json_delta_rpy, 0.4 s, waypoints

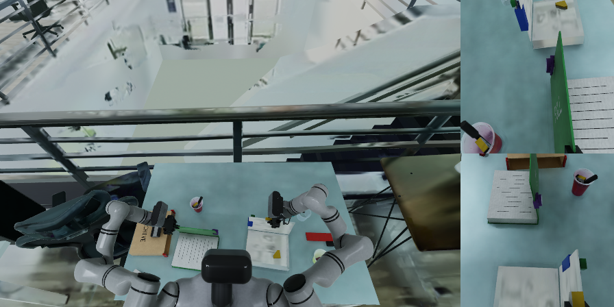R 310 -193 268, 10 37 -93, 99 -11 6, 14. L 302 246 195, 10 -51 -86, -98 10 -17, 3. Camera -72 -48 1233, 62 4 -78, 2 -100 -3

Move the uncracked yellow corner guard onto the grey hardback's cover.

{"right": {"position": {"x": 10.7, "y": -91.1, "z": -20.5}, "rotation": {"roll": 0.3, "pitch": 2.4, "yaw": -0.8}, "grip": 0.00}, "left": {"grip": 0.00}}
